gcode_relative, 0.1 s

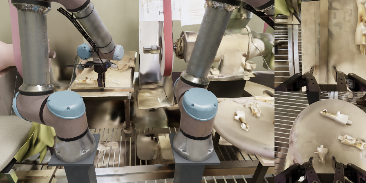R 124 -675 81, -2 20 -98, 99 16 1, 52. L 481 197 21, 0 0 -100, 100 0 0, 49. Camera -564 -15 565, 88 0 -48, 0 -100 -1

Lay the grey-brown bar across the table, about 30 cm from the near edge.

T1 G91 G1 X-0.1 Y0.4 Z0.0 A0.0 B0.0 C0.2 S52.1
T2 G91 G1 X0.0 Y0.0 Z0.6 A0.0 B0.0 C0.0 S9.4
